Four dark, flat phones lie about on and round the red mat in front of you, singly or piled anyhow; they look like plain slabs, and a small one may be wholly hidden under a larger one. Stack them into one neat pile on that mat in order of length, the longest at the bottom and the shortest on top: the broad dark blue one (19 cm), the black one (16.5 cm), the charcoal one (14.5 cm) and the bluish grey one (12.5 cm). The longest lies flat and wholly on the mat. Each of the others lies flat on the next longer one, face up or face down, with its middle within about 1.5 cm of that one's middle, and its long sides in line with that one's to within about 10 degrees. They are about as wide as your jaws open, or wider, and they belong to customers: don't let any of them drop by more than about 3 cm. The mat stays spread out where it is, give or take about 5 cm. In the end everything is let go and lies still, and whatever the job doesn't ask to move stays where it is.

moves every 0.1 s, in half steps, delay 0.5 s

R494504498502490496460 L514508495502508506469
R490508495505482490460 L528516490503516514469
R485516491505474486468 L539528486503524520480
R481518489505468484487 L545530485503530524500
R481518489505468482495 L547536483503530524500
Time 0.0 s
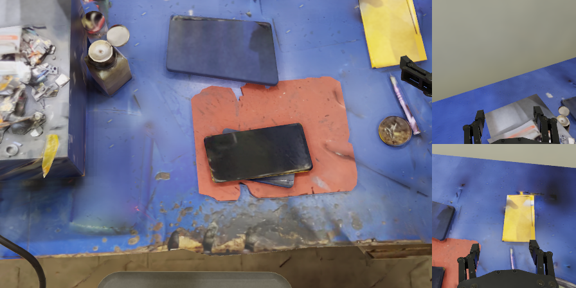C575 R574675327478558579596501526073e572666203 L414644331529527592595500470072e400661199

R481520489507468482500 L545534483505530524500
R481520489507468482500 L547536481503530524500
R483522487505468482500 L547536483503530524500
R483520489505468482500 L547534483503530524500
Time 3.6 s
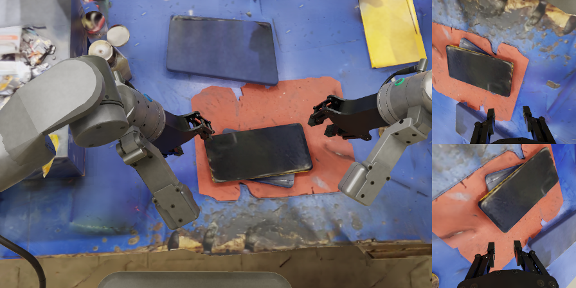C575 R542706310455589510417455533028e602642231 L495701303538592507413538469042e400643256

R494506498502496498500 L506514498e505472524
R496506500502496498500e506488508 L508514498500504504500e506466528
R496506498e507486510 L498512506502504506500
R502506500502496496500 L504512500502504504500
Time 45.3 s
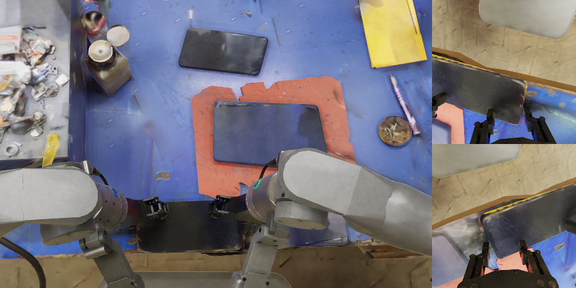C575 R508717278474596504405473516042e597637246 L476718278526596506407526475043e390613265

R484490497500498506500 L518490499
R484492497500498506500 L518490499
R484492497500498506500 L518490499
R484492497 L518490499
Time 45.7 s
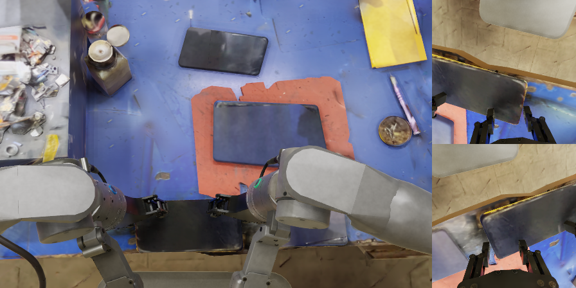C575 R508714278473596505405473516043e598636247 L475715278525597506407526475043e389612264

R484492497 L518490499
R501488514 L535486518502504496500
R516484531 L554480537502504496500
R527476549502502504500 L565474552504504494500
R529472550502504506500 L567470554504506494500
R520474543502502506500 L559472547504506496500
R520482543500502506500 L561480547502504496500
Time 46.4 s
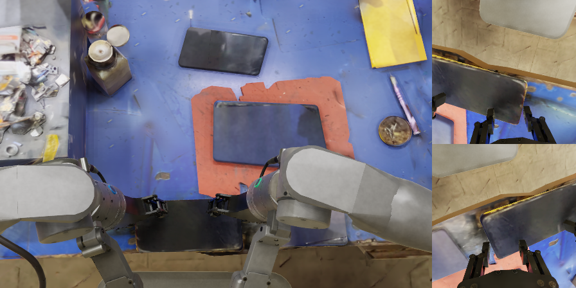C575 R508714278473596504405473516043e598634247 L476715279525597506407526475043e390612265

R525488547500502506500 L565488548502504494500
R523488545502502506500e508478506 L563488547502504494500
R520490543500500506500e506480506 L562490543502504494500
R525490547500500506500 L567490546502506494500e551518519
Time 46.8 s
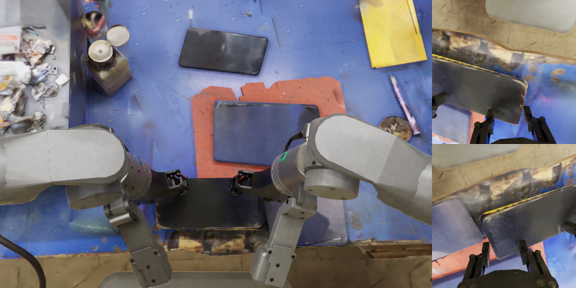C575 R516711287474596505405473517043e602630247 L484712288526597506406526477043e397612271

R520490543500502506500 L562490541502506494500e547518515
R518490541500502506500 L562490539500504494500
R514490539500502508500 L560492535
R510490537502502508500 L556492531
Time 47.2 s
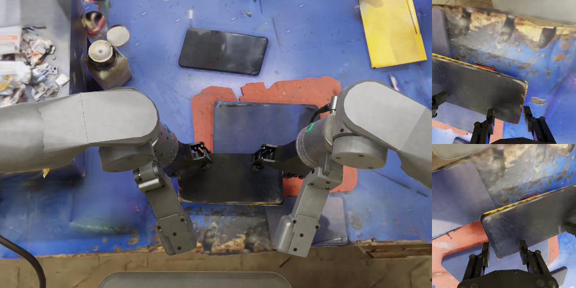C575 R525710295474596506406473519043e604627247 L493711298526597506406526478043e405612275

R504490528502500506500 L549492521
R497492522500498506500 L543494516500504496500
R493496518500498508500 L539496512500504496500
R489496515502500508500 L534498506500504494500
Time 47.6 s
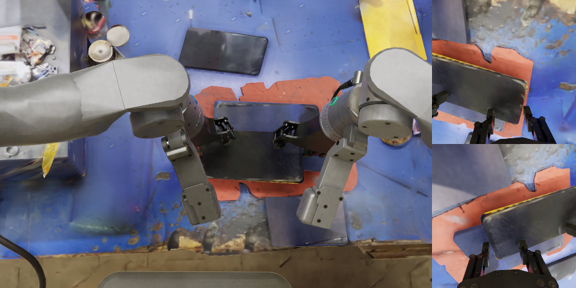C575 R533710304474596506406474521043e604625248 L501711307526596505406526480043e414614278

R487496513502500506500 L532498502500502494500
R485496511500498506500 L532496502500502494500
R484496509500498506500 L532496500500504494500
R482492507500498506500 L530494498500502494500
